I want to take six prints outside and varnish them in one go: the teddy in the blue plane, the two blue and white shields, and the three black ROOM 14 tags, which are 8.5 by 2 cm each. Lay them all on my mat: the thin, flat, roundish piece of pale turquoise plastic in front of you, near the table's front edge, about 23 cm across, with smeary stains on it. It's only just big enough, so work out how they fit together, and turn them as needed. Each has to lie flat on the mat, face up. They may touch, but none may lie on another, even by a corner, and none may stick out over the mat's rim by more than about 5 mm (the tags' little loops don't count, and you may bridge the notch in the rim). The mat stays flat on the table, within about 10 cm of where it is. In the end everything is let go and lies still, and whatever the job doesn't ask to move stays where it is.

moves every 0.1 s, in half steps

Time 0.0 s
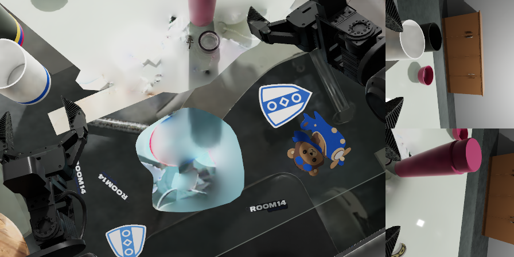C581 R534693346457559568583496556095e609650234 L430692296471527592596501529095e483651160

R511508483499496493460 L500506494494498493460
R523514466495492485460 L503514488491496485460
R531522450494486478460 L503514482487494479460e473492480
R534524445495484474460e557476508 L505518478483494478462e462490478
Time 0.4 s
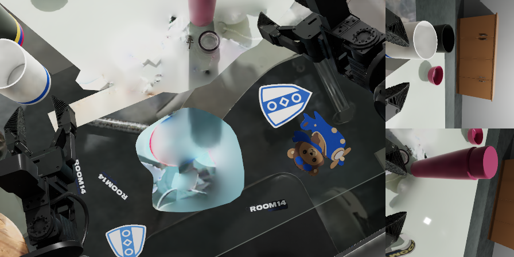C581 R539696338460566563579489561054e614648234 L430696293472538588594492533054e481650158

R529522451496486479477e548478509 L507512483486498486477
R529522451494484478487 L507514483487494484487
R531526441493482475495 L503520477482492480495e476496496
R525520450495484481500 L501512483485494483500e467496497
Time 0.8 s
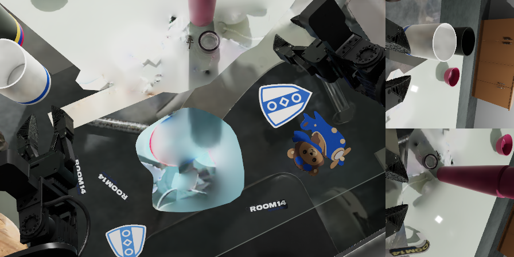C581 R545700328465575556569480570037e623644236 L432701289475552582591483538037e477649157

R524524447492484482500 L500512485484494487500
R526528442492482477500 L504520480481492483500
R519522447493484480500 L502514486485492485500e480502511
R516522446492482482500 L498514484483494489500e472500515
